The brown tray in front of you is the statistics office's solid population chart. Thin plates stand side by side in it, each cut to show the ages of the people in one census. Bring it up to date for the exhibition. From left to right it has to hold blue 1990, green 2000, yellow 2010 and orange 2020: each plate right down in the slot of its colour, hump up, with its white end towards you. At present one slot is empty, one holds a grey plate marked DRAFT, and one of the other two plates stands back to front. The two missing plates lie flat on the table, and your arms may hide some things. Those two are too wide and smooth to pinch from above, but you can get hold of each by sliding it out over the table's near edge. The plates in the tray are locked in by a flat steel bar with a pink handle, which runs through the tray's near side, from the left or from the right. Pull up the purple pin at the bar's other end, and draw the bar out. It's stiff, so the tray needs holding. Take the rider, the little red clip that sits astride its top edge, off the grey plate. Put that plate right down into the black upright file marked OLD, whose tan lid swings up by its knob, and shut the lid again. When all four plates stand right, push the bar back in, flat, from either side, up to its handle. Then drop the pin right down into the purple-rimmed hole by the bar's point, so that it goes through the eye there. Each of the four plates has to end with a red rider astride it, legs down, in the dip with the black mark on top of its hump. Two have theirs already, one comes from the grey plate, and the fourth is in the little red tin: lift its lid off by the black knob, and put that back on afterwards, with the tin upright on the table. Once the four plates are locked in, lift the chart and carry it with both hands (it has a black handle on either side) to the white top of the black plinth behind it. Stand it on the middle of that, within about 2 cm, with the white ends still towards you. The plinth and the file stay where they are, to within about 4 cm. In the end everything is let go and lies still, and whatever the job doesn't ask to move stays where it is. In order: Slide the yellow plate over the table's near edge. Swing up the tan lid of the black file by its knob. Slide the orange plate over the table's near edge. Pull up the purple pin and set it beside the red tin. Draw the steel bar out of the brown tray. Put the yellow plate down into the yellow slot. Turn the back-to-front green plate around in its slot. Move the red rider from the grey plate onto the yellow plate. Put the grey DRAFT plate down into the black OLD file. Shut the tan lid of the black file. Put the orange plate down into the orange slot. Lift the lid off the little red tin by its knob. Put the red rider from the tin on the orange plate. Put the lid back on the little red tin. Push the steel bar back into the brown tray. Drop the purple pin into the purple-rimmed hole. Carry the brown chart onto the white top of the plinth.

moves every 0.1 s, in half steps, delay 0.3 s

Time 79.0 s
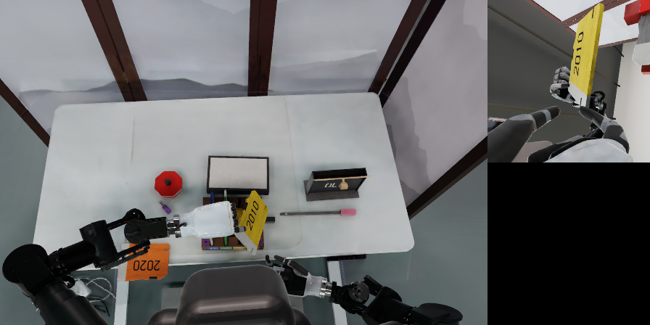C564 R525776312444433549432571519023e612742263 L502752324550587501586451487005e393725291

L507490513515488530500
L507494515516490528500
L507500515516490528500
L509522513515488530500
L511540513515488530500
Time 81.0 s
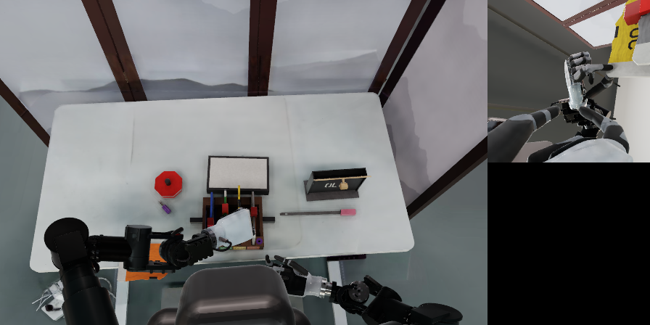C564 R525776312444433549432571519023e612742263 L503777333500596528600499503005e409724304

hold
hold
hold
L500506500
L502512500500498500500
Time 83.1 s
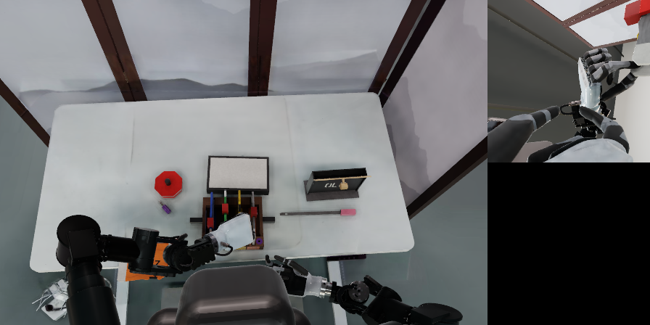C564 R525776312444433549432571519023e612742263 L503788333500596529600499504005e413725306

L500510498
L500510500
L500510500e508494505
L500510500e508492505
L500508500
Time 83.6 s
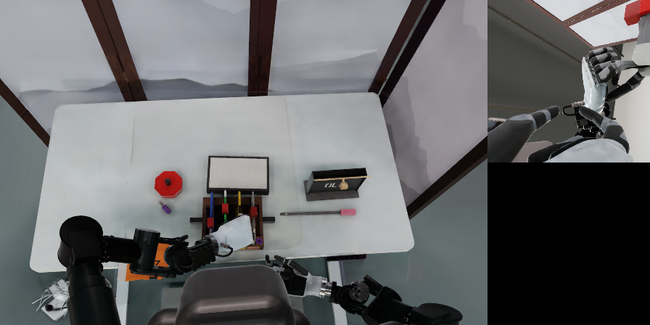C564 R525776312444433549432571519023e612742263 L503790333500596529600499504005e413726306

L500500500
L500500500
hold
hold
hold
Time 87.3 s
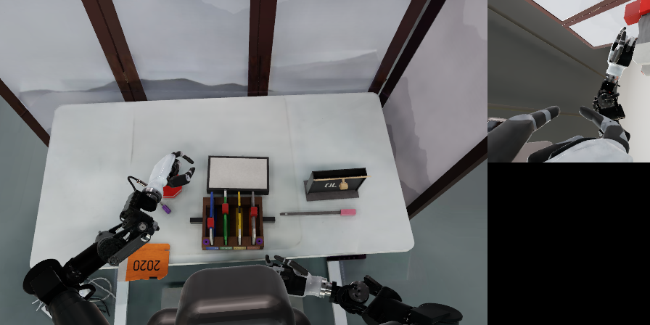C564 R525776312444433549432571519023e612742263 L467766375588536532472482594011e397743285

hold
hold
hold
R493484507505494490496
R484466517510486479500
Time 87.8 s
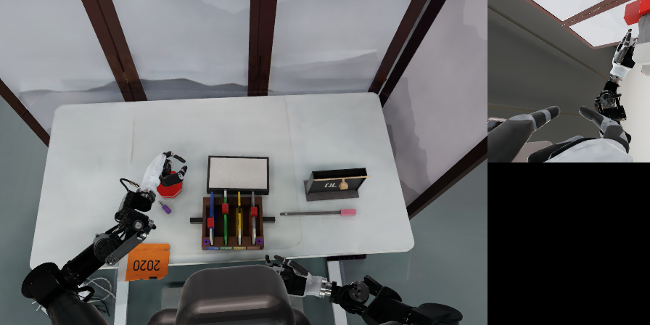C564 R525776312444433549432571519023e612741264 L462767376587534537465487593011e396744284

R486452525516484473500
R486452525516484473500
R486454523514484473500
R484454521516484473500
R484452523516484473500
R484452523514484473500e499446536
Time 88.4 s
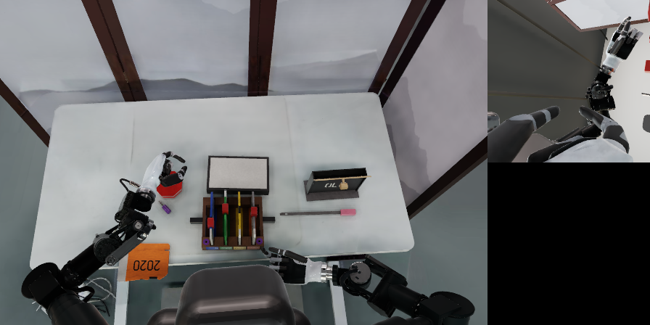C564 R521769316428442537444581518023e615732268 L462768376587533537465487593011e396744284

R491468515509490485500e500462526
R497480510508496497500
hold
hold
hold
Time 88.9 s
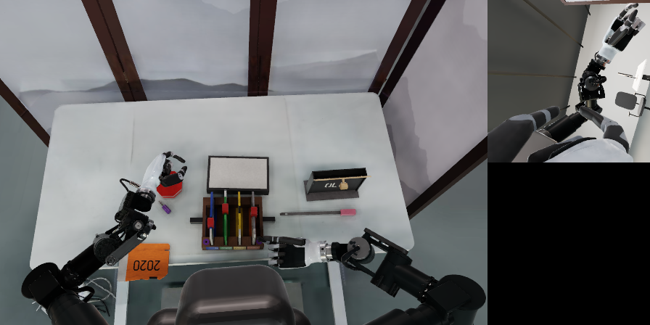C564 R517760320415453523457588521023e615723275 L462768376587534537465487593011e396744284

Re500498498
R502504500502500496500e500500500
R500508504507498495500e498502502
R499510508511498493500e497504506
R497514510515498491500e495504510
R495516514519496492500e495506512
R495518516521494490500e493508513
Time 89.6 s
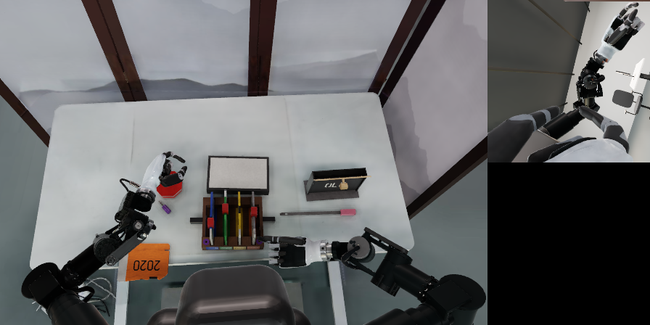C564 R517761321413455520459588524023e615723275 L462768376587534537465487593011e396744284

R492518517525494486500e493508515
R492520521527494486500e491508515
R492520525530494485500e490508517
R491520527533494485500e488508519
R491518529536492483500e488508519
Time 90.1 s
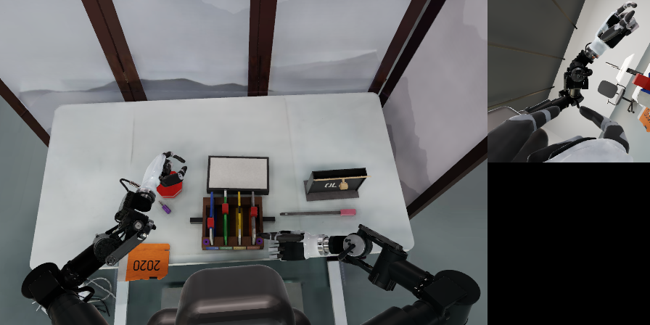C564 R517766324408462508467586539023e613724278 L462768376587534537465487593011e396744284

R489518531538490483500e486510521
R489516535542490484500e484510523
R487514537544488484500e482510524
R484510539544486482500e482508526
R480508538546486482500e480508526
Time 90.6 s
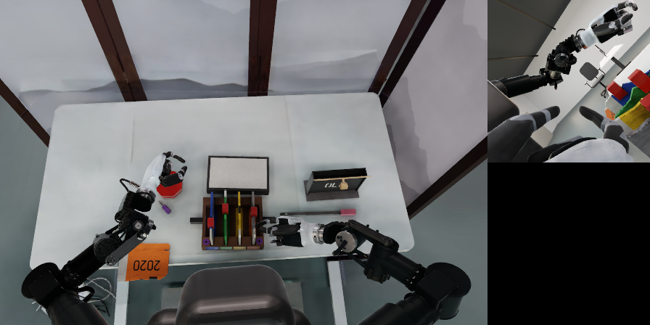C564 R516772331403477491477574563023e610726282 L462768376587534537465487593012e396744284

R478504538548484484500e480508526
R477502536548482484500e478508526
R475500536550482482500e476506526
R473498536550480482500e476506526
R471496533550478484500e473506528
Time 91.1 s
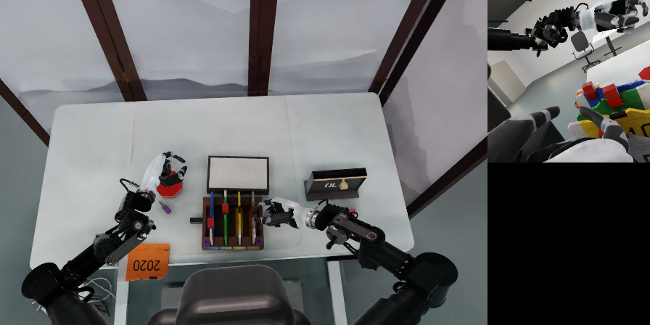C564 R513775341404501474477547586023e606728288 L462768376586534537465487593012e396744284

R467494529552476485500e473504528
R466494525552474483500e471504528
R466492525550474482500e472502526
R464494521548472484500e470502525
R464496517548470482500e470500525
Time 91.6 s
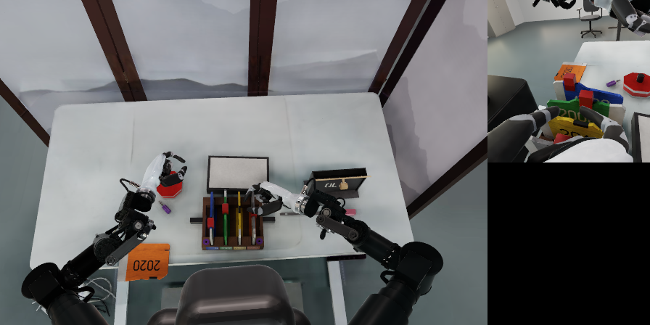C564 R507776349413532463464509593023e600730295 L462768376586534537465487593012e396744284

R465498513546470480500e470500523
R465498511546470482500e470500523
R465500509544470482500e468498523
R467502509542470480500e468498521
R469502507540468480500e468498521
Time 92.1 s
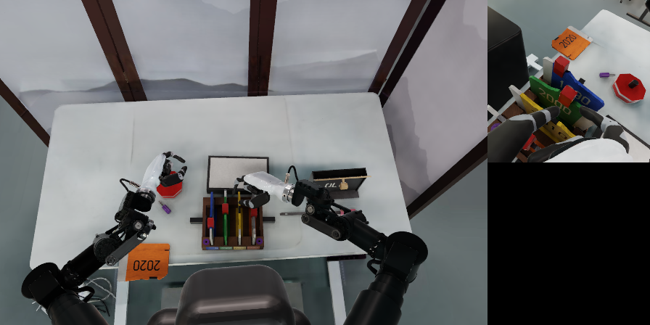C564 R500776354431563464441480578023e593730300 L462768376586534537465487593012e396744284

R471506505538470479500e468496519
R475508506536470479500e468496517
R477508506534470479500e468496517
R479510506532474477500e470496515
R481510506530474479500e471496513
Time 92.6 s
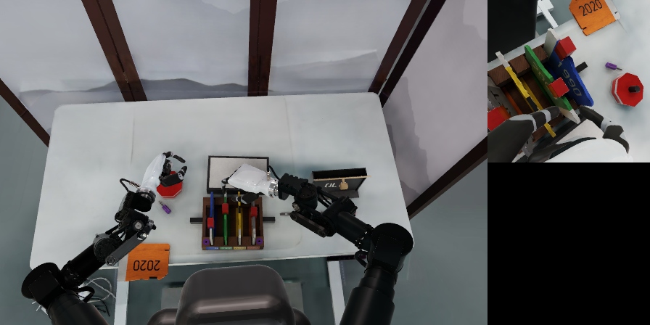C564 R495779357455586476418471549023e586729305 L462768376586534537465487593012e396744284

R485510507526474478500e473496514
R489510509526478478500e475494512
R489508507524480482500e477494510
R491508507522480482500e479496508
R495508510518482482500e479496508
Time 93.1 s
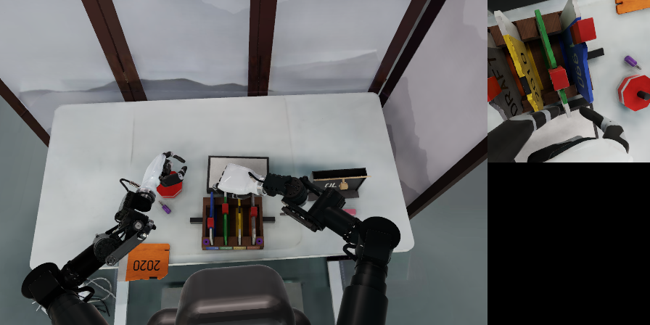C564 R492783359479597494404480521023e579728309 L462768376586534537465487593012e396744284

R493506507515484485500e481496506
R495504508515486487500e486496505
R495504506511488489500e488498505
R498502504509492491500e490498503
R496500504507494495500e494498503
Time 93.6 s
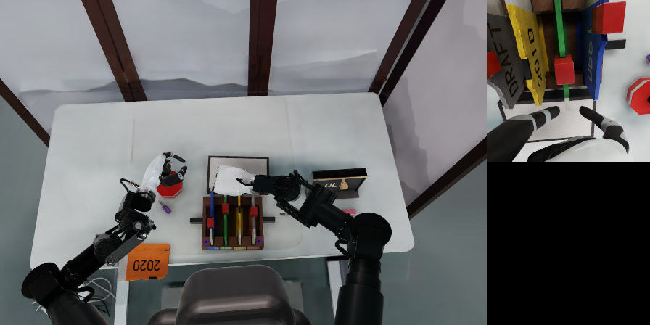C564 R492785362494599509400494504023e575727310 L462768376586534537465487593012e396744284

R496498502504496496500e496498502
R496500500e496498502
R496498498
R494498497
R494498497
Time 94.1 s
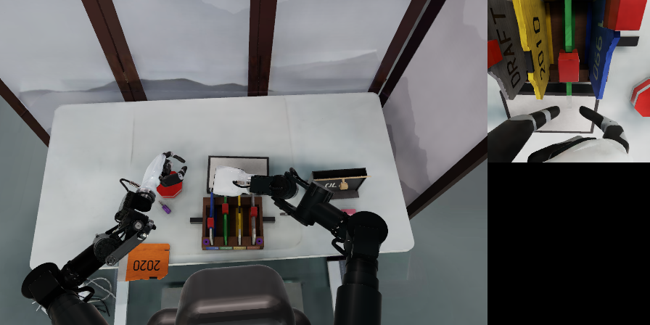C564 R492786363500599515400501499023e573727311 L462768376586534537465487593012e396744284

R496498498
hold
hold
hold
hold
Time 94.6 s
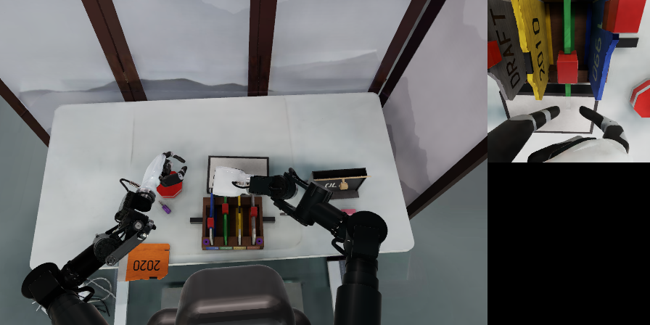C564 R492786363500599515400501498023e573727311 L462768376586534537465487593012e396744284

R500512500
R500524500
R500522498
R500522498
R502528500
R502524498e494496503
R500512498498500500490e496490504
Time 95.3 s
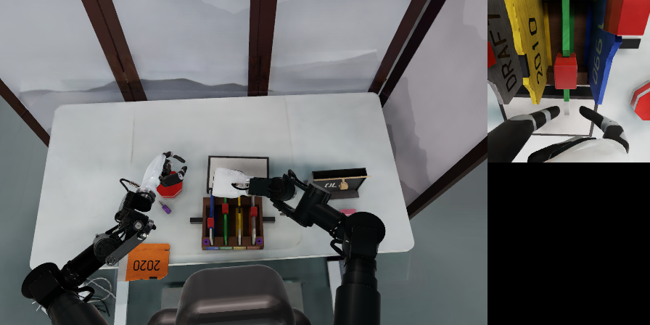C564 R491789363500599515400500498023e572728311 L462768376586534537465487593012e396744284

R498494504502500502490
hold
hold
R504502500
R504502500
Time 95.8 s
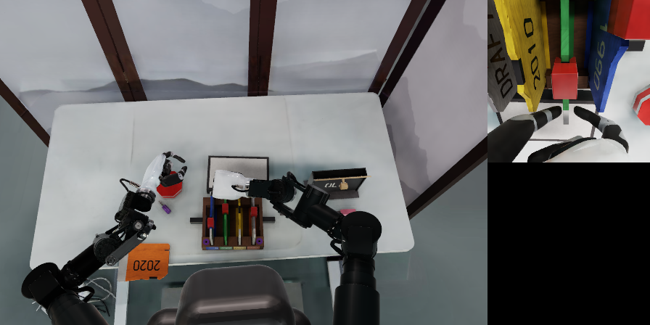C564 R491792363500599515400500498014e571728311 L462768376586534537465487593012e396744284

R502502500500500500489
R502502500500500500489
hold
hold
hold
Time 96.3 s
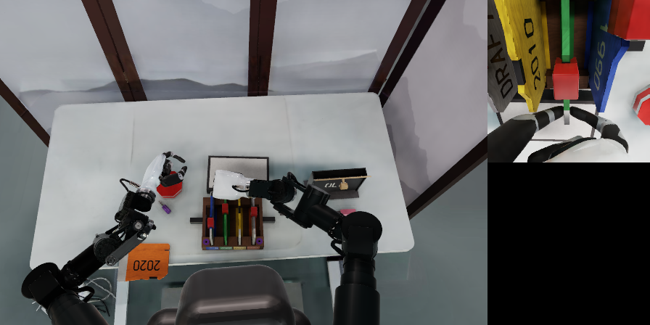C564 R491792363500599515400500498005e571728311 L462768376586534537465487593012e396744284

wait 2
R500486500
R500472500
R498462502
R498460502
R498460502
R498458502
R505440509504504502500
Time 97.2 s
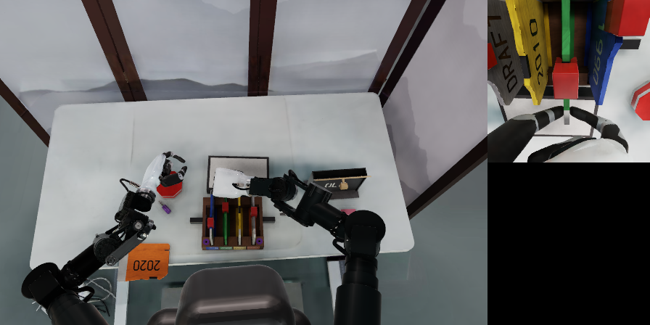C564 R492788362500599515400500498005e573725311 L462768376586534537465487593012e396744284

R511424515506508505500
R523412530511516507500
R533408539517522512500
R538408544519526514500
R540412542517526512500
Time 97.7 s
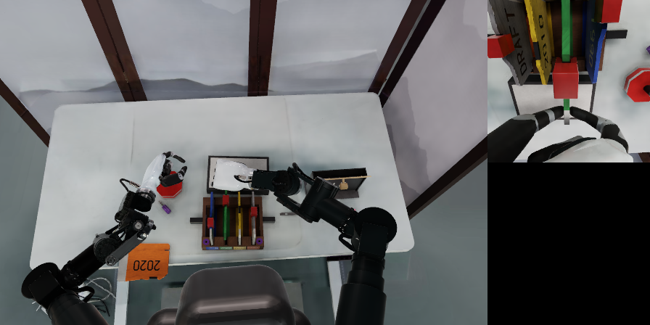C564 R493774364498599517400498503005e576720311 L462768376586534537465487593012e396744284

R524446524509514507500
R509480509504504502500
R500496500
R498496500
hold
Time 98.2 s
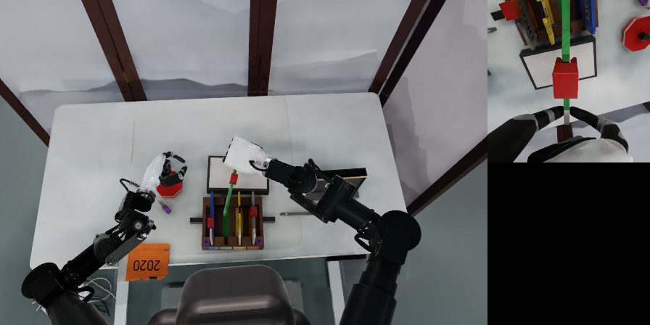C564 R500757373494596529403488519005e584715309 L462768376586534537465487593012e396744284

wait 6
R499500508498506504500e496502502
R503500534493522511500e488510505
R510506565486542521500e475520510
R520522584477558528500e465530513
R534542587471568532500e457536512
R547564579467572529500e453540512
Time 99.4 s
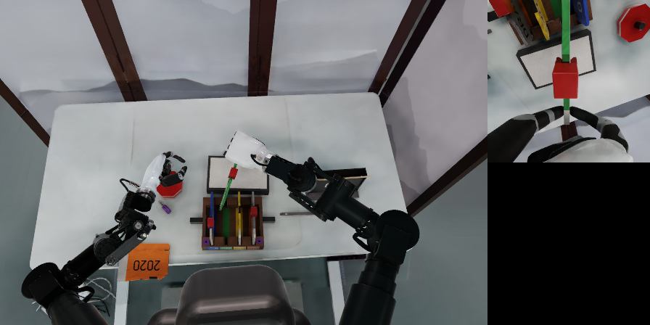C564 R501755378491596527407482531005e583716309 L462768376586534537465487593012e396744284

R553582557464570525500e451540508
R551588533462562519500e455536506
R541578514469548511500e464528503
R522552502481530506500e476518502
R504524498492510503500e488510499
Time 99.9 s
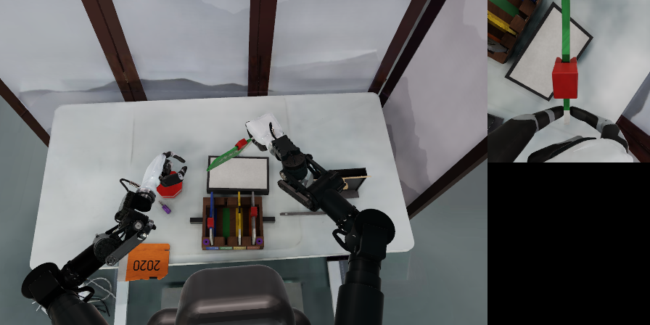C564 R513767397478597510449479583005e573723312 L462768376586534537465487593012e396744284

R500508498
R500506498
R500506498
hold
hold
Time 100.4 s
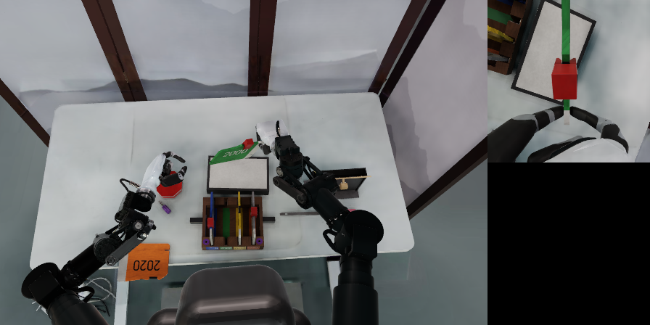C564 R517776398475597503466488593005e569727312 L462768376586534537465487593012e396744284

hold
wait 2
L521510512e517504516
L567530532498498498500e554514547
L612534544502500498500e588516568
L609520534e583510560
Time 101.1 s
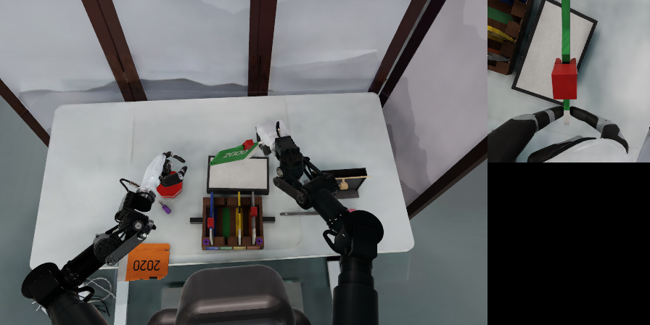C564 R518776398475597503465488593005e569727312 L462768376586534538465487593012e398744285

L563500516e543502530
L520494506
L504496502
hold
hold
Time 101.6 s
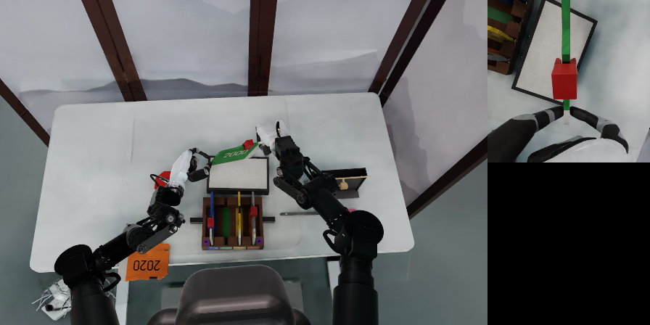C564 R518776398475597503465488593005e569727312 L479774383586533538465486593012e411746295

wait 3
L508504503500500502517
L517508508500500502517
L523508510502500500510
L525508508
L525510508
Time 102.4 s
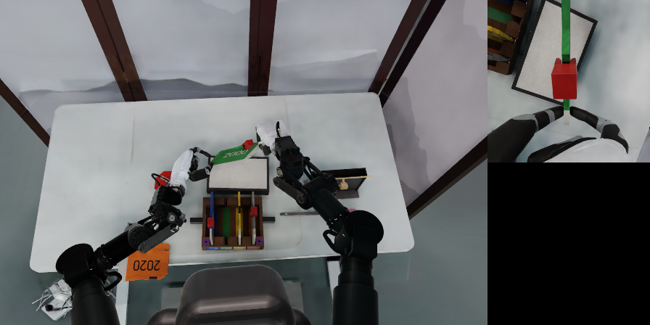C564 R518776398475597503465488593005e569727312 L480775384586534538464486592022e412746295

L525508508
L516504505
L506500501500502500483
L500500500500502500483
L500500500500500500492
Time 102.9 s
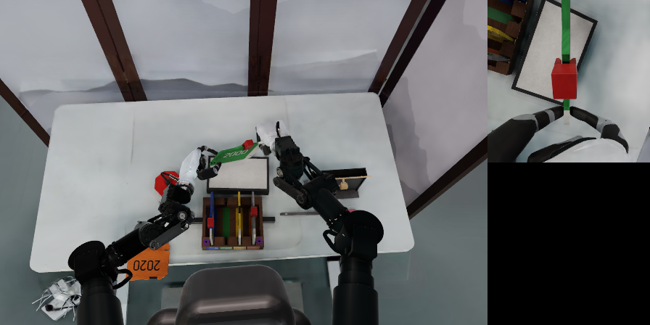C564 R518776398475597503465488593005e569727312 L486777386586534538464486592026e417748297

L498498502
hold
hold
L500500500500500500488
L500500500500500500488
